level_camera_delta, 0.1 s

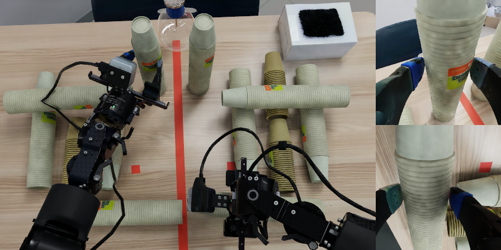R 96 752 70, -3 100 3, 7 -3 100, 51. L -82 655 353, 39 15 91, 92 1 -39, 51. Camera 818, 0 95 31, 100 0 0

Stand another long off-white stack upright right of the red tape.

R500500500500500500489 L501505498497500501489
